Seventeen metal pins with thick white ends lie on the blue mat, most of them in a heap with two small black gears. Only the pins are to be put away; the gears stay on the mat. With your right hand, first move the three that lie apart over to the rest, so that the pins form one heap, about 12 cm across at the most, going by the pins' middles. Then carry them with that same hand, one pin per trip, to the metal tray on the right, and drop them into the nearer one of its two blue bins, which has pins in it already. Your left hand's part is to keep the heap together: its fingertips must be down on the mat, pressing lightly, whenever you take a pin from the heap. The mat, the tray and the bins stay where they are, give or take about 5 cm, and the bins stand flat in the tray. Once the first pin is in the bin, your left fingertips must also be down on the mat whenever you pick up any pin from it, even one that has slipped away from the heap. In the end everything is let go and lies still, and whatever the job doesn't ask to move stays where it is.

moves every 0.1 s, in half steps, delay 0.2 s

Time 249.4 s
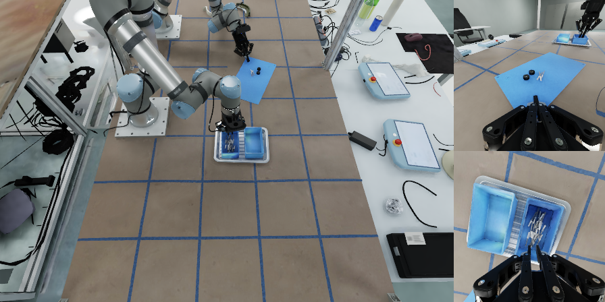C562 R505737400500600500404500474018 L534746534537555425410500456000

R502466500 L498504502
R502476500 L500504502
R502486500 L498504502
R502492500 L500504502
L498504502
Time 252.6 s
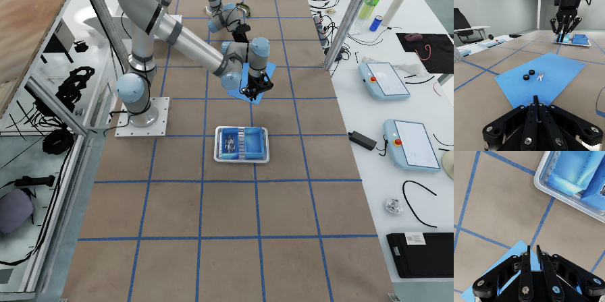C562 R535735454500600500409500458018 L534746534537555425410500456000

R512522736500486500500 L498504502
R495526757498484500500 L498504502
R478526750498484500500 L498504502
R469526736498486500500 L500504502
R469522693500488500500 L500504502
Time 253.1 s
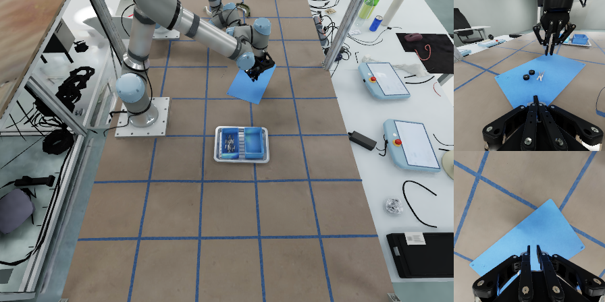C562 R539739492500600500413500450018 L534746534537555425410500456000

R476516632500492500500 L498504502
R484510578 L498504502
R492504541 L498504502
R496502520 L498504502
R500500510 L498504502
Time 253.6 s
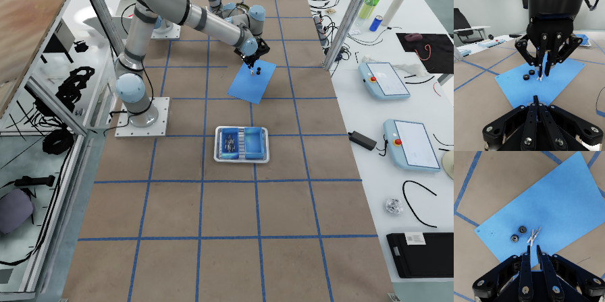C562 R535742517500600500416500446018 L534746534537555425410500456000

R501500506 L498504502
L500504502
L498504502
L498504502
L498504502
L498504502
L498504502
L498504502
L500504502
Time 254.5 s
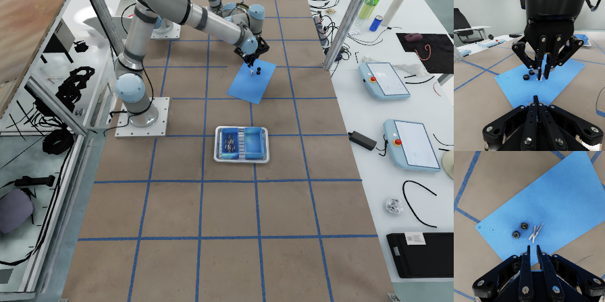C562 R535742520500600500416500445018 L534746534537555425410500456000

R498504498500500500495 L500504502
R498510498500500500495 L498504502
R498514498500500500495 L498504502
R498516498 L498504502
R500518498 L498504502
R500516498 L498504502
R500516498 L498504502
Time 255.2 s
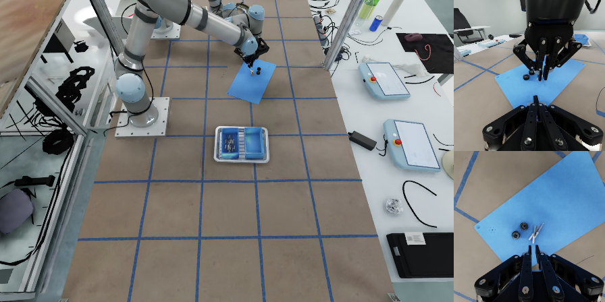C562 R535743520500600500416500445013 L534746534537555425410500456000

R500516498 L498504502
R500514498 L500504502
R500514498 L498504502
R498512498 L498504502
R498510498 L498504502
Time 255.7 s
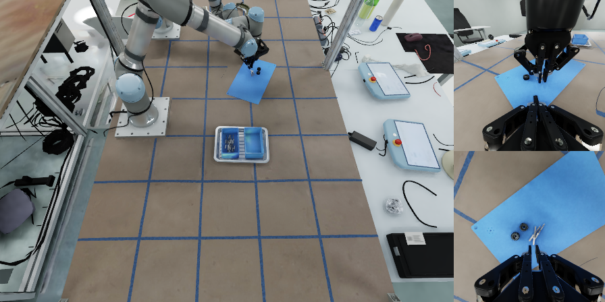C562 R535745520500600500416500445013 L534746534537555425410500456000

R498510498 L498504502
R500510498 L498504502
R500510498 L498504502
R500508498 L498504502
R500508498 L500504502
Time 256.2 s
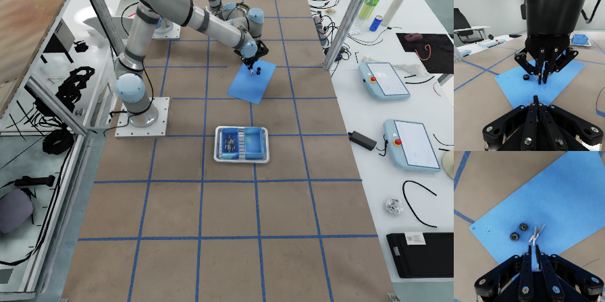C562 R535747520500600500416500445013 L534746534537555425410500456000

R498508498 L500504502
R498508498 L498504502
R501508496 L498504502
R501506494 L498504502
R503504494 L498504502
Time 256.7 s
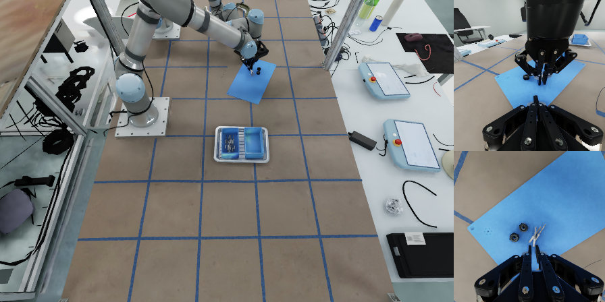C562 R535747520500600500416500445013 L534746534537555425410500456000

R501504494 L498504502
R501502496 L498504502
R501502496 L498504502
L500504502
L500504502
L498504502
L498504502
L498504502
L498504502
L498504502
L500504502
L498504502
L498504502
R500500502500498500488 L498504502
R500500502500498500488 L498504502
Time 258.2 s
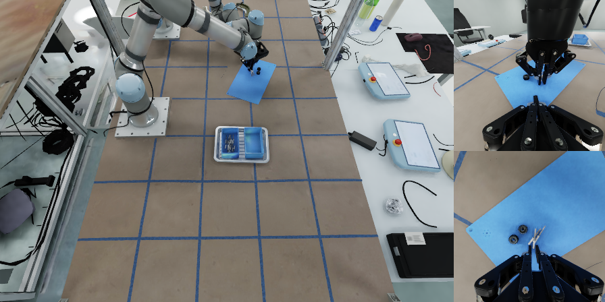C562 R535748519500600500416500445013 L534746534537555425410500456000

R500500502500498500488 L498504502
L500504502
L500504502
L500504502
L498504502
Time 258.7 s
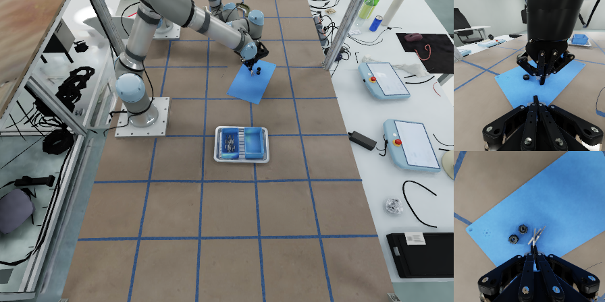C562 R535748519500600500417500445004 L534746534537555425410500456000

L498504502
L498504502
L498504502
L498504502
L498504502
L498504502
R500490498 L500504502
R500482498 L500504502
R500470498 L498504502
R502458498 L498504502
R502452500 L498504502
R502448500 L498504502
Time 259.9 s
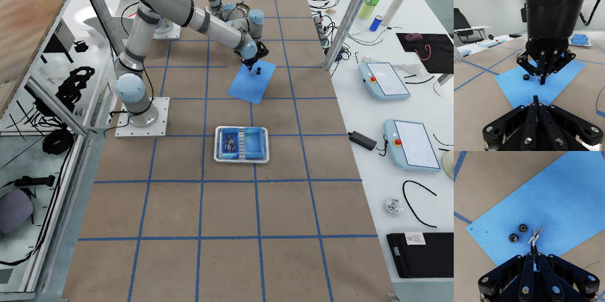C562 R535747519499600500417499445004 L534746534537555425410500456000

R502458500 L498504502
R502458500 L498504502
R502456500 L498504502
R502452500 L500504502
R502448500 L500504502
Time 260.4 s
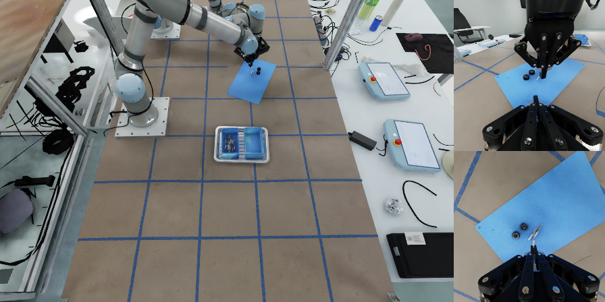C562 R535740519499600500417499445004 L534746534537555425410500456000

R500458500 L498504502
R500470500 L498504502
R500480500 L498504502
R500488500 L498504502
R502492500 L498504502
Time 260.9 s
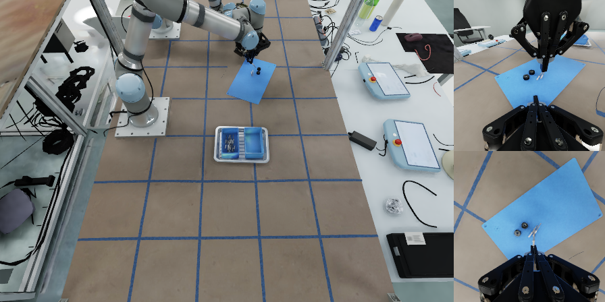C562 R535735519499600500417499445004 L534746534537555425410500456000

R502494500 L498504502
L500504502
L500504502
L498504502
L498504502
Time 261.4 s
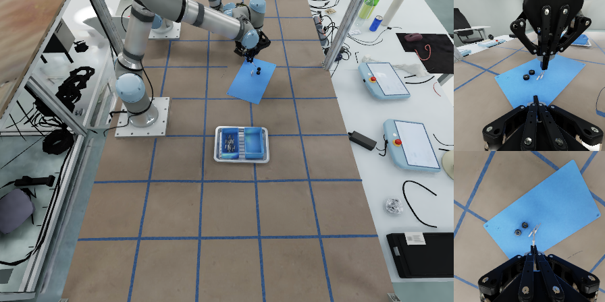C562 R535734519500600500417500445003 L534746534537555425410500456000

L498504502
L498504502
L498504502
L500504502
R505500485500502500497 L500504502
R514498446500510500497 L498504502
R528496383500518500497 L498504502
R537494310500530500497 L498504502
R538492239500540500497 L498504502
R529492278500534500497 L498504502
R517492233500542500497 L498504502
R495492196500550502497 L498504502
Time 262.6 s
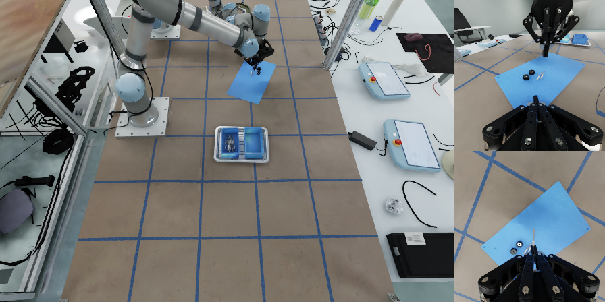C562 R540733499500600500411500454003 L534746534537555425410500456000

R489494250500540502497 L500504502
R465494213500548502497 L500504502
R466496288500536500497 L498504502
R440498251500544500497 L498504502
R410498225500550500497 L498504502
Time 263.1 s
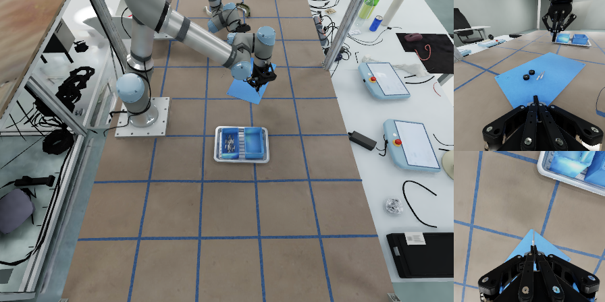C562 R539731455499600500403499477003 L534746534537555425410500456000

R421500276500542500497 L498504502
R393502261500548500497 L498504502
R374504267500550500497 L498504502
R395504320500540500497 L498504502
R384504326500540500497 L498504502
